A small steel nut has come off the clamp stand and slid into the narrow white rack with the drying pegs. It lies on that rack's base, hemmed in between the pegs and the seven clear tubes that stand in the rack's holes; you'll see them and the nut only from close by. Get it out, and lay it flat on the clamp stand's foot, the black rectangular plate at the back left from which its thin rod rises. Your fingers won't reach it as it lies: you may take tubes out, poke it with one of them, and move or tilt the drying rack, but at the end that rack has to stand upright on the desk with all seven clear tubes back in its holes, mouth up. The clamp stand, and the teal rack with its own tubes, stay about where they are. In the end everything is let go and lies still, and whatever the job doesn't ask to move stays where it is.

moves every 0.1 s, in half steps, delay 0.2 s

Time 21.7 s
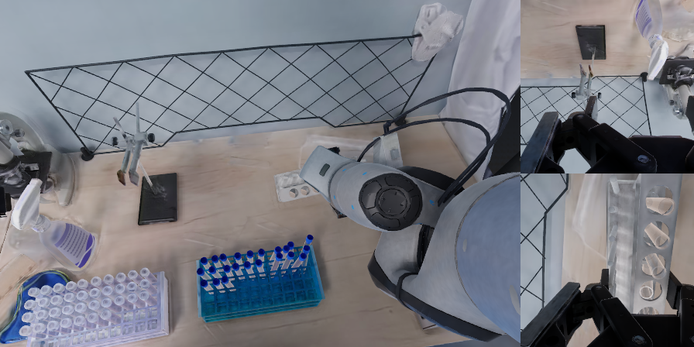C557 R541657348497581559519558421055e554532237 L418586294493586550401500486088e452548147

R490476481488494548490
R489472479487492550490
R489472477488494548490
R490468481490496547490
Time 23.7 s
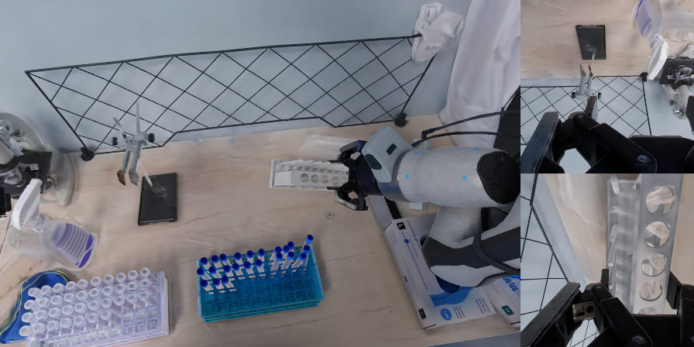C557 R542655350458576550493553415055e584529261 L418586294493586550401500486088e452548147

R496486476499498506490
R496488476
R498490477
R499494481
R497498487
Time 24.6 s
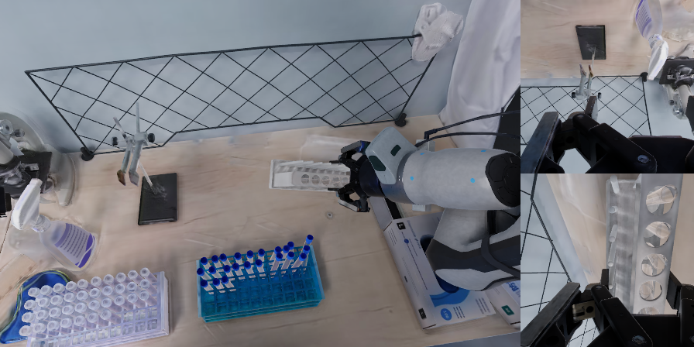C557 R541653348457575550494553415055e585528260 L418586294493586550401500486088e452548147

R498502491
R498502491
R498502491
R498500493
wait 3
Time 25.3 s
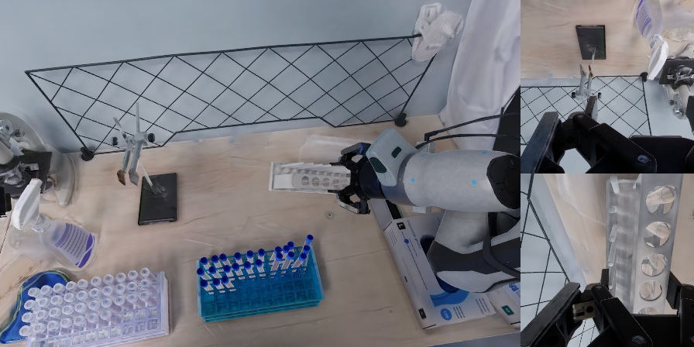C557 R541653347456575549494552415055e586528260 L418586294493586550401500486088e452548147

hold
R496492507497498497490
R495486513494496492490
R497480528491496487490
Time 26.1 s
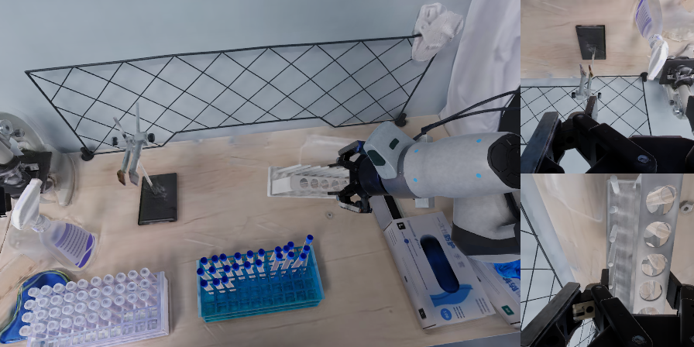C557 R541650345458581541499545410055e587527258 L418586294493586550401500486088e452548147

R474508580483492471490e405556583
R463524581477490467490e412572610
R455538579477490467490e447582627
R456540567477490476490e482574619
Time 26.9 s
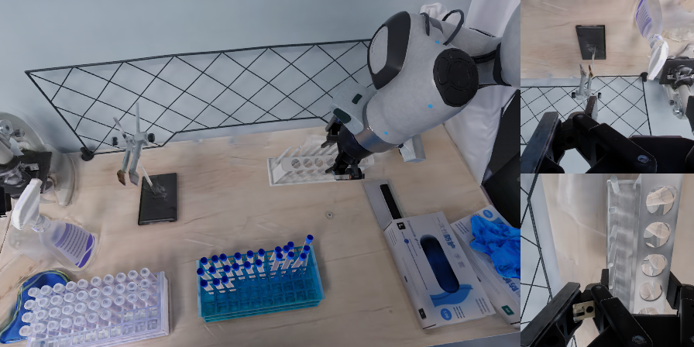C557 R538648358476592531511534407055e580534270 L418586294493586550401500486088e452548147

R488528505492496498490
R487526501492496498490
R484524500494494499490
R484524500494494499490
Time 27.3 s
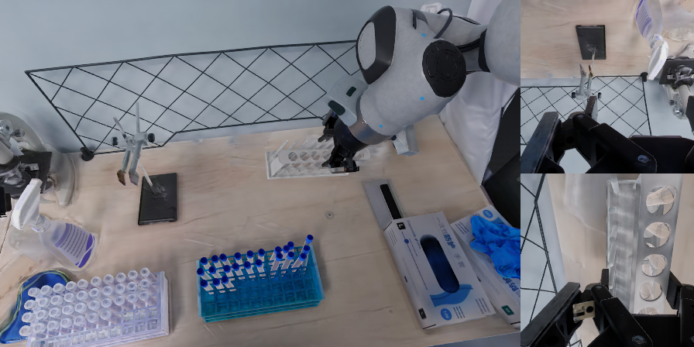C557 R538649360476592530510534406055e580537274 L418586294493586550401500486088e452548147

R484524500494494499490
R484524500494494499490
R484524500495494497490
R484526500495494497490
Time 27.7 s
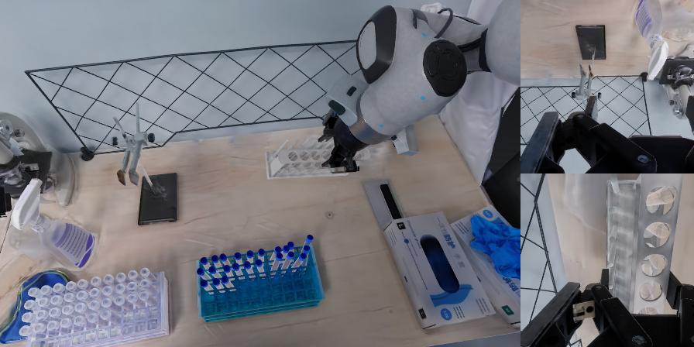C557 R538649360475592530510534406055e580537274 L418586294493586550401500486088e452548147

R484526500495494497490
R484526500495494497490
R484526500495494497490
R484526500495494497490
R485524500495496497490
R487520501497496497490
R496512499
R502504499
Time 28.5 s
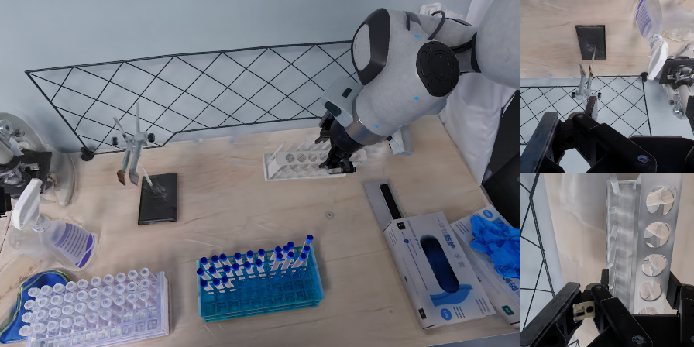C557 R535651360475593528512532406055e579538276 L418586294493586550401500486088e452548147

R506498500
R508498500
R508498500
R509500498
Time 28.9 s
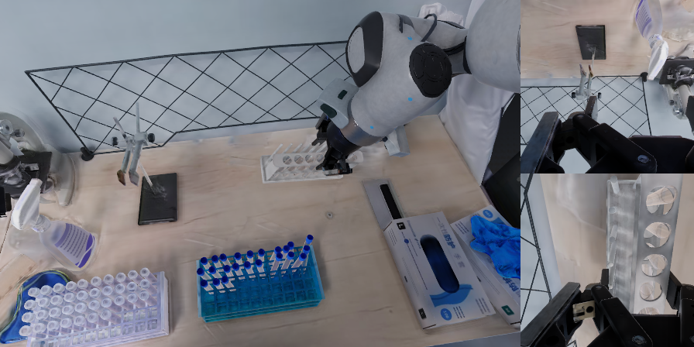C557 R535652360475593528512531406055e579539277 L418586294493586550401500486088e452548147

R509500498
R509500498
R509500498
R510500494504498501490
R512500493509498504490
R512502486517498506490
R509500482526500513490
R504494474531504514490
R503486470536508513490e558440418
R505484470537514509490e555440413
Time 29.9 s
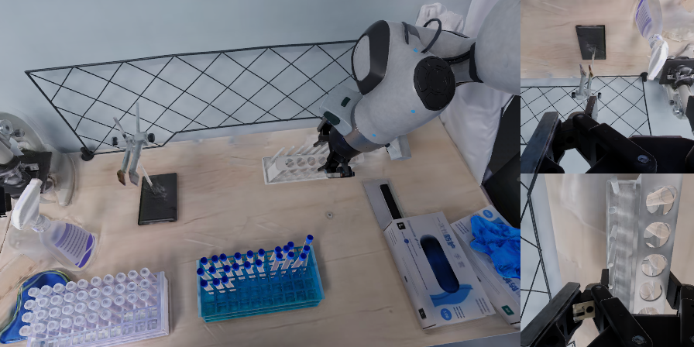C557 R535655360472590534514539409055e583537275 L418586294493586550401500486088e452548147

R507484471536518503490
R513486474533522498490
R514488479531524493490e509460424
R511488482525522490490e496466433
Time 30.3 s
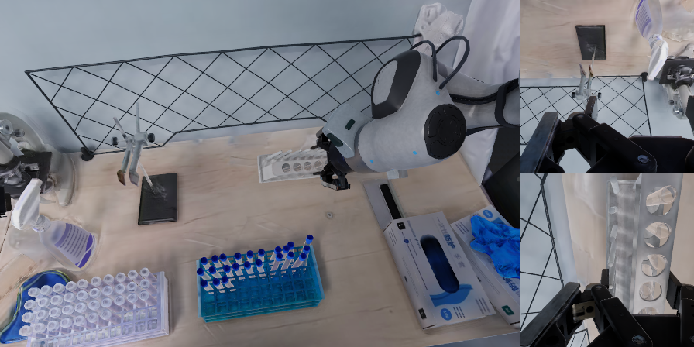C557 R534655358470582549509554416055e589532268 L418586294493586550401500486088e452548147

R514490485520522485490
R524492487513520483490
R525492492509520482490
R527492492505518481490
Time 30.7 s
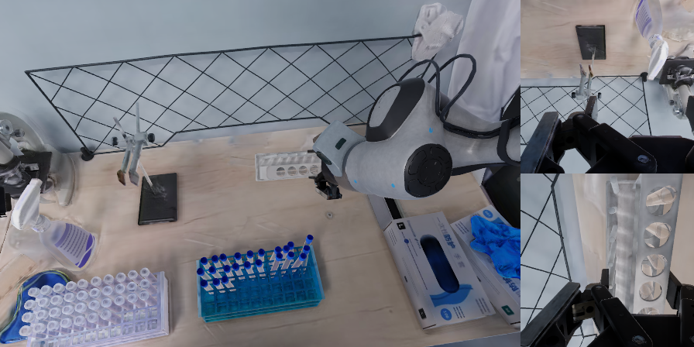C557 R532655357476578558505561421055e589529263 L418586294493586550401500486088e452548147

R528492495503518480490
R531492493499516479490
R533492492497516481490
R535492492495514480490
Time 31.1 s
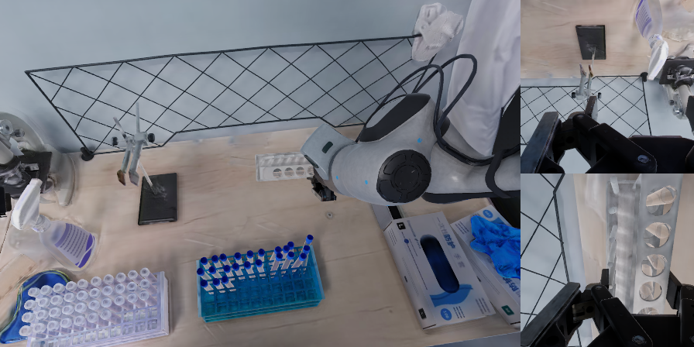C557 R531656357484579559506561421055e587528261 L418586294493586550401500486088e452548147

R537492491493514480490
R540494489489512479490
R538494487486512480490
R539496485483510479490
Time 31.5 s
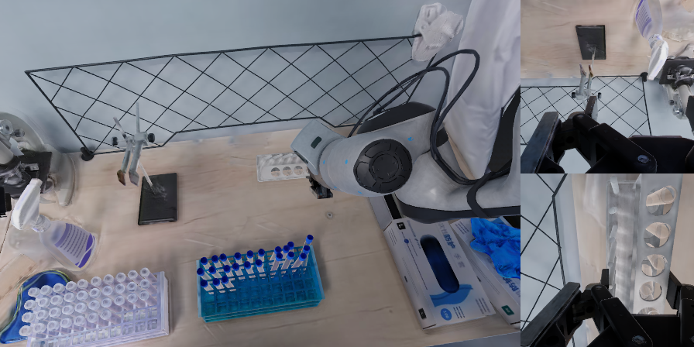C557 R530656358491582557508557418055e586528260 L418586294493586550401500486088e452548147

R539496485481510479490
R535498482476508480490
R535498478472506481490
R532498479469504484490
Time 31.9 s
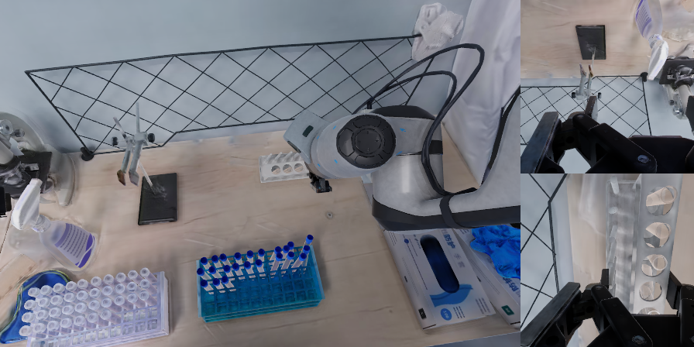C557 R531655359498587549511549414055e585528260 L418586294493586550401500486088e452548147

R533498486466502487490
R532500498463502491490
R528504505460500494490
R519514513459498498490
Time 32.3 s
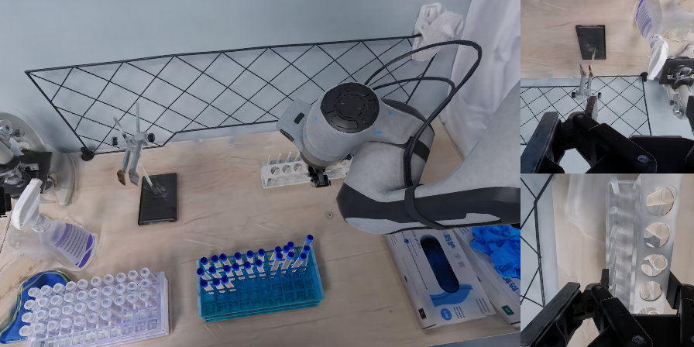C557 R532655359502593537514536408055e585528260 L418586294493586550401500486088e452548147

R510524517456496501490
R504534526454496503490
R498540532453496505490
R495540536453496507490
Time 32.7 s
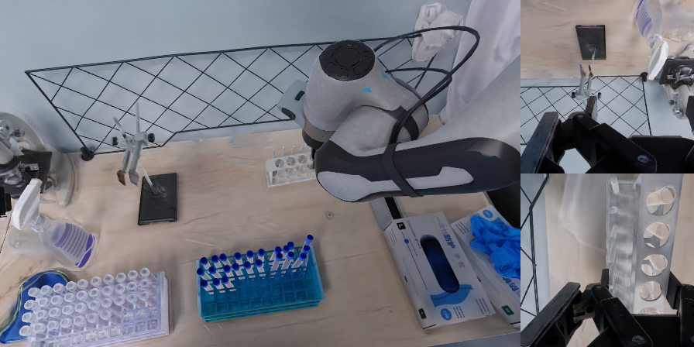C557 R534654363505597523517522404055e586530265 L418586294493586550401500486088e452548147

R490540532457496508490
R490536524461496509490
R488528507467496508490
R488528489473498508490
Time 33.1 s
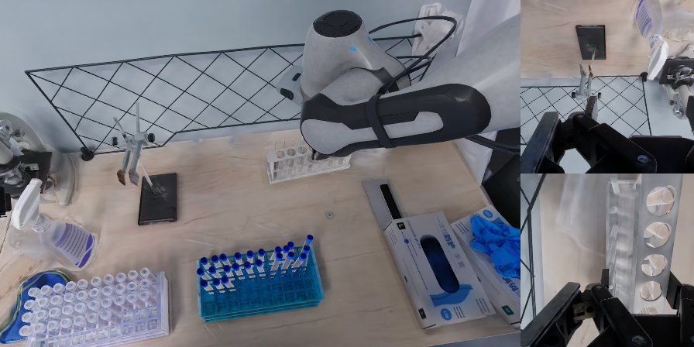C557 R534658372505599509519508402055e588537276 L418586294493586550401500486088e452548147

R489526477479498509490
R494522467482498508490
R496522466482498506490
R496522466484500506490
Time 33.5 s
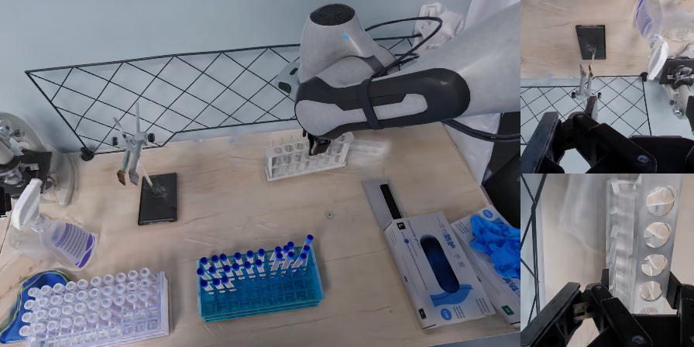C557 R533661375504600505520504402055e589542282 L418586294493586550401500486088e452548147

R498524468484500506490
R498524468484500506490
R497526470486500507490
R499522473486500505490
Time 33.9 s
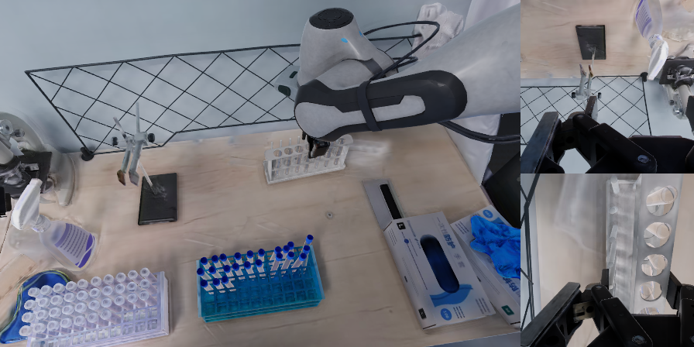C557 R533663374504600504520503402055e589543283 L418586294493586550401500486088e452548147

R498518475488500505490
R498514477488500505490
R498512475488500505490
R498512475488500505490
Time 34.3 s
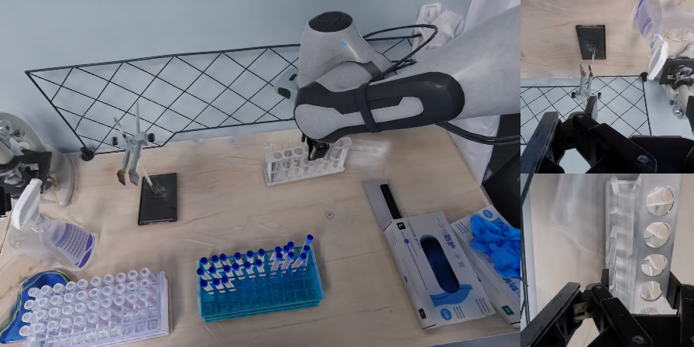C557 R533664374504600503520502402055e589543283 L418586294493586550401500486088e452548147

R498512475488500505490
R498512475488500505490
R498512475488500505490
R498512475488500505490
R502510478489500503490
R504506483491500502490
R505502489
R502502490
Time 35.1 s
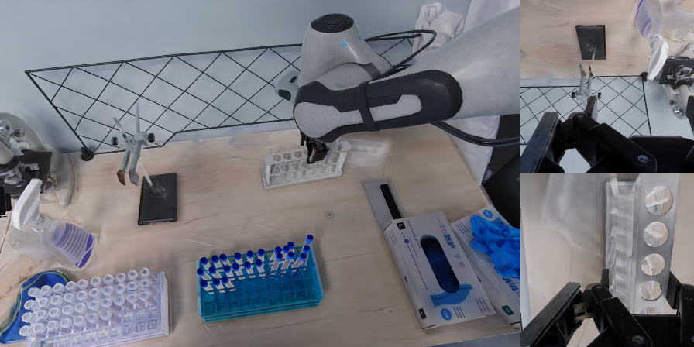C557 R532665372501600500520499402055e589544284 L418586294493586550401500486088e452548147

R502502490
R502502490
R502502490496500501524
R502502490496500501524
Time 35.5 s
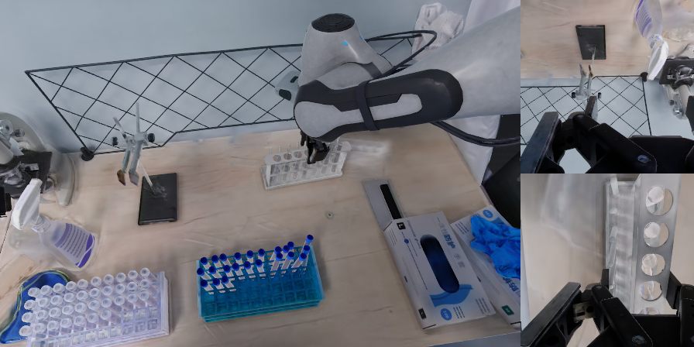C557 R532665372501600499520499402055e589544284 L418586294493586550401500486088e452548147

R502500492498500500524
R501500494498500500516
R501498494
R501498496
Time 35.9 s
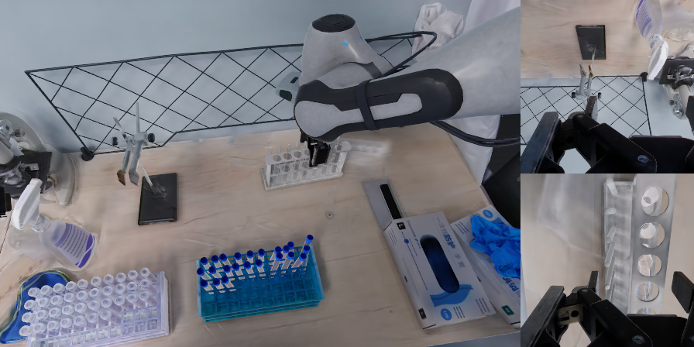C557 R533666371501600498520498402079e589544284 L418586294493586550401500486088e452548147

R501498496
R501498496
R501498496
R501498496
R501496496
R501496496
R500478498
R502458499
R506426491
R513398483
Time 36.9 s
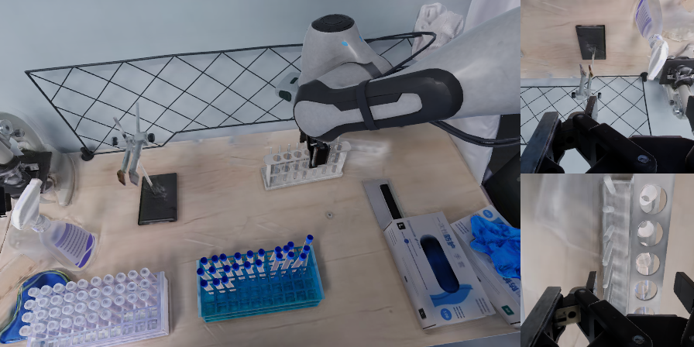C557 R532665371501600497520497402078e590543283 L418586294493586550401500486088e452548147

R526410455502504499500
R539434429505508497500
R548464409505510495500
R555486396505510495500
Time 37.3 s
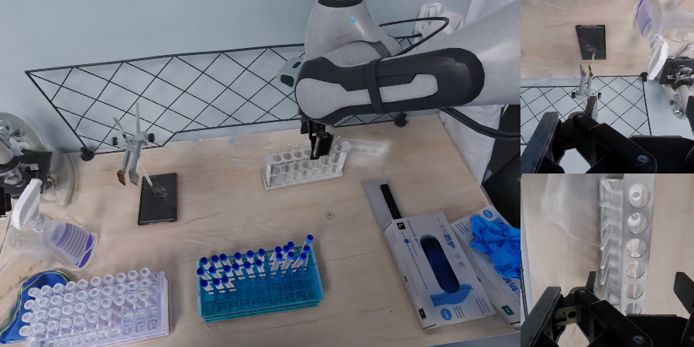C557 R532653368499600497519497402078e591538277 L418586294493586550401500486088e452548147

R558492395507510496500
R559492397509510496500
R559504404509510496460
R558516409512510495460
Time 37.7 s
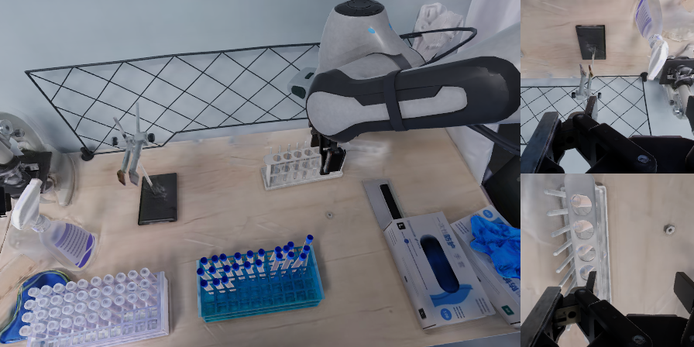C557 R537653353499600495514495401078e591531266 L418586294493586550401500486088e452548147

R554524417512510495461
R544546441509508496478
R534562463509506496495
R525572484509504498500
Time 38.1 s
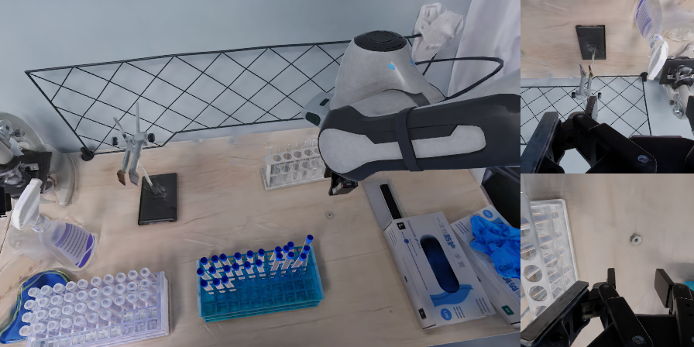C557 R543658340500600496511496401038e589527258 L418586294493586550401500486088e452548147

R519556499509504498500
R513556507507506498500e503516536
R507552512507506498500e500518539
R505550514507504498500
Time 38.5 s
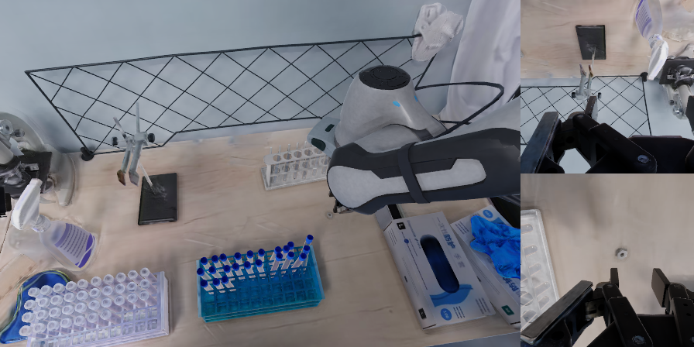C557 R546667337500600496511496401039e590527259 L418586294493586550401500486088e452548147

R498546510507504498500
R498538510509504498500
R499528512509504498500
R499522512509504498500
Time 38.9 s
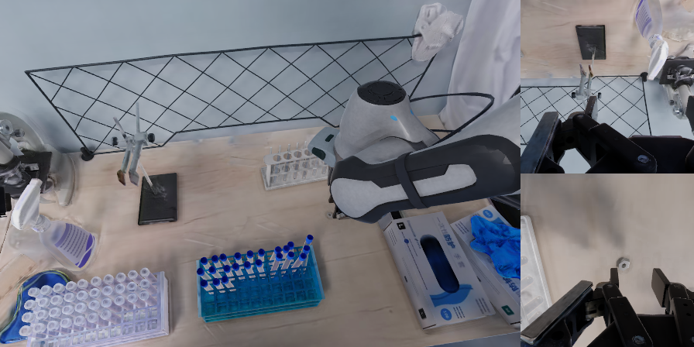C557 R546674337500600496510496401039e590530264 L418586294493586550401500486088e452548147

R501518513507504498500
R501518513507504498500
R499520512507504498500
R499520514509504498500
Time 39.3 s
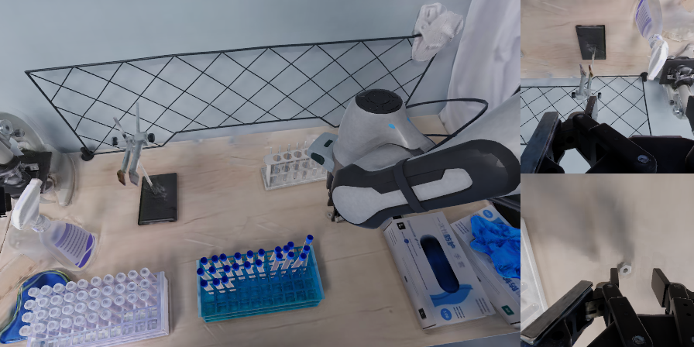C557 R546677337500600496510496401039e591531267 L418586294493586550401500486088e452548147

R499514514509502498500
R499508514507502498500
R499504512507504498500
R499500514507504496500
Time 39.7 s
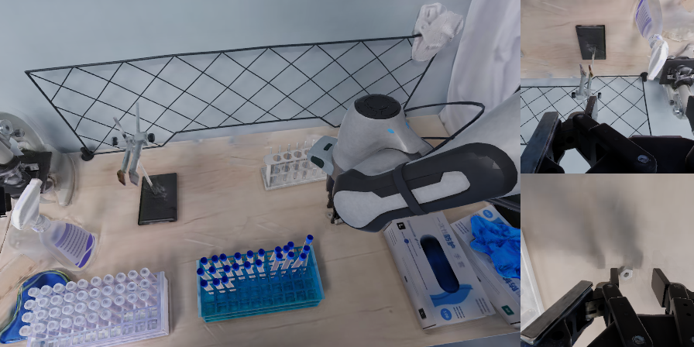C557 R546680337499600496510496401039e591532269 L418586294493586550401500486088e452548147

R499500514507504496500
R499500514507502496500
R499500514507502498500
R500500515507504498500
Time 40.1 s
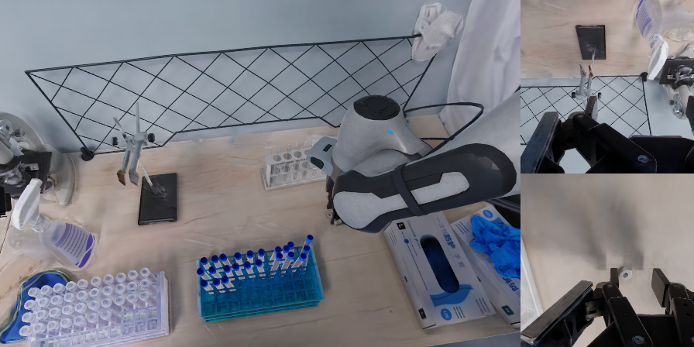C557 R546680336500600496510496401039e591532269 L418586294493586550401500486088e452548147

R500500515507504498500
R500500515507504498500
R500500515507504498500
R500500515507504498500
R499500512507502498500
R498500508
R497500505
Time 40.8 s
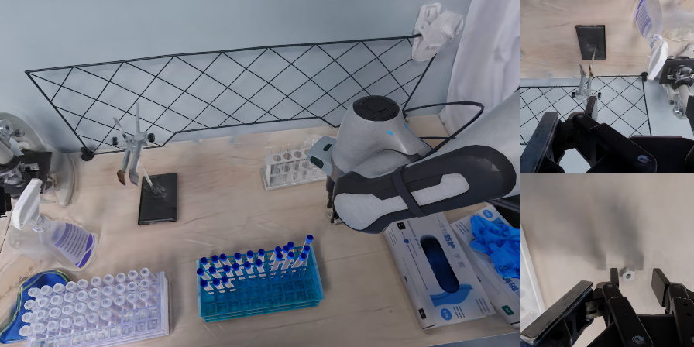C557 R546680338500600498509498400039e591532269 L418586294493586550401500486088e452548147

hold
hold
hold
hold
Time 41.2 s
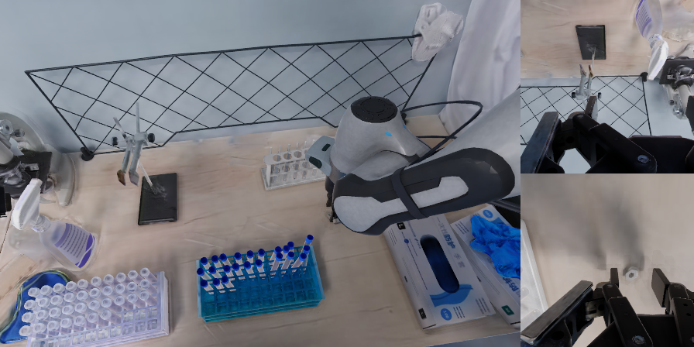C557 R546680338501600499509499400039e590532269 L418586294493586550401500486088e452548147

hold
hold
hold
R498504500
R494508500
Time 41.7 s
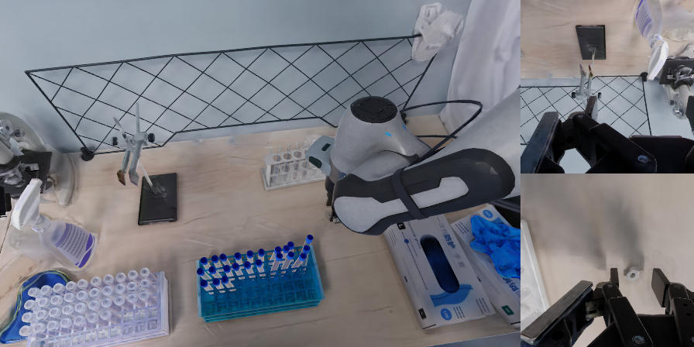C557 R546680338501600500509500400039e590533270 L418586294493586550401500486088e452548147

R494512500
R496516501
R498516500
R500514500
R500512500
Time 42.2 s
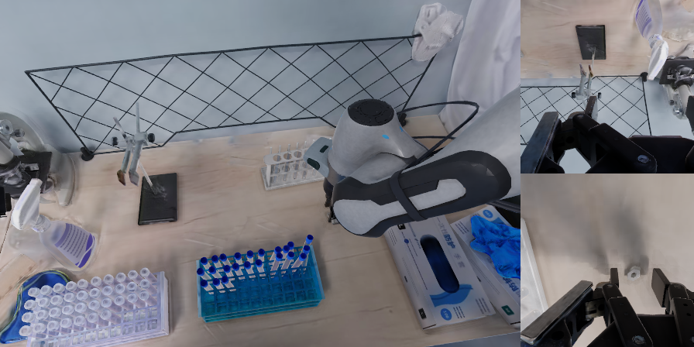C557 R545682338501600500509500400039e590533271 L418586294493586550401500486088e452548147

R500510500
R500508502
R500508502
R500508502
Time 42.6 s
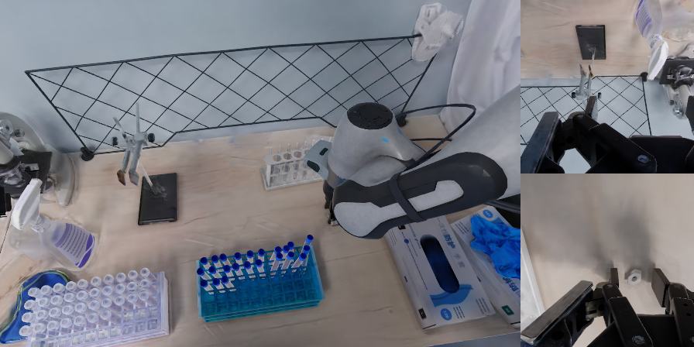C557 R546684338501600500509499400039e590534272 L418586294493586550401500486088e452548147

R498508500
R498512500
R499516498
R499520498
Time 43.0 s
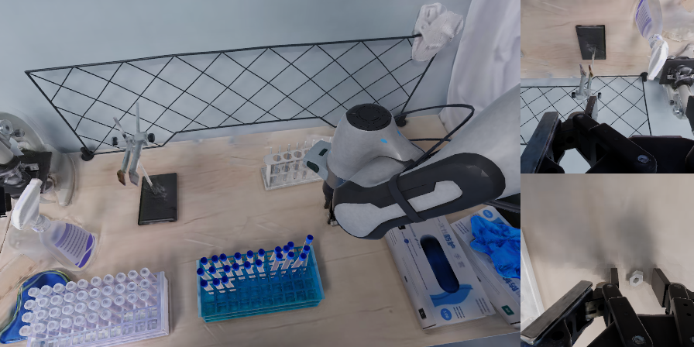C557 R546684339501600500509500400039e590535273 L418586294493586550401500486088e452548147

R500500500500500500500
hold
R500498498
hold
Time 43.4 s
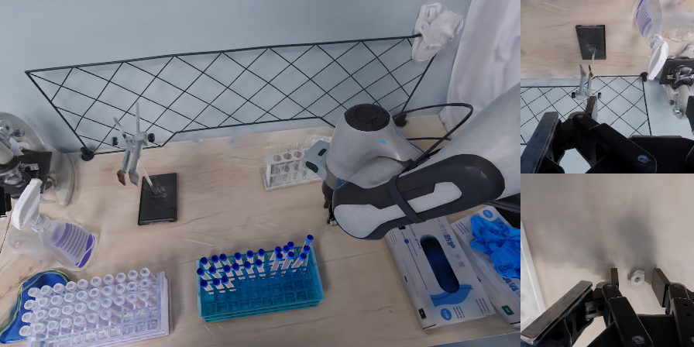C557 R545684339502600500509500400039e590535273 L418586294493586550401500486088e452548147

hold
R500496498
R500496498500500500462
R500496498500500500462
R500496498500500500463
R503500497500500500480
R503500497498500500488
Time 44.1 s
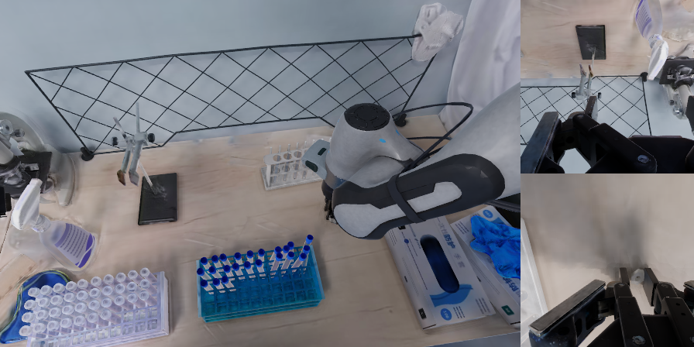C557 R545684339502600501509501400013e590535273 L418586294493586550401500486088e452548147

R503500497498500500488
R503500497498500500488
R503500497
R503500497
R503500497
R503500497
R503500497
R503500497
R503500497
R503500497
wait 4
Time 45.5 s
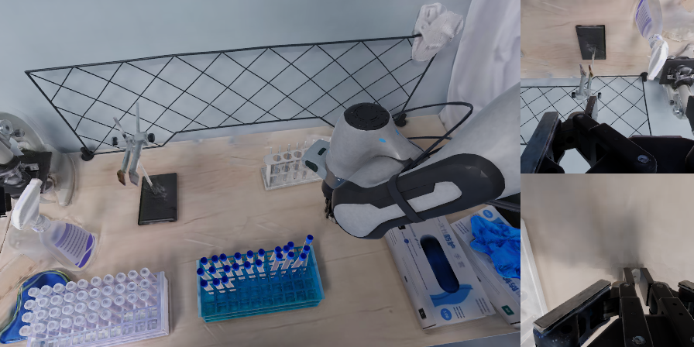C557 R545684339502600500509500400013e590534272 L418586294493586550401500486088e452548147

hold
R499478498
R499456498
R478438498501504504490
R460420504504508507490
R434430506508512508490
R420448505510514511490
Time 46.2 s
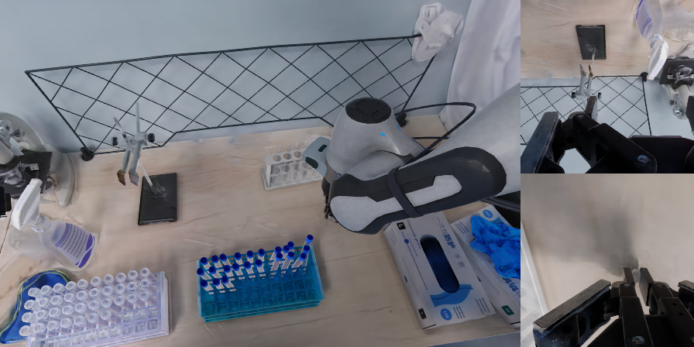C557 R543679338499600498505498400013e590533270 L418586294493586550401500486088e452548147

R413466503509518513490
R404478505509522515490
R395482508508524517490
R388484511508526517490
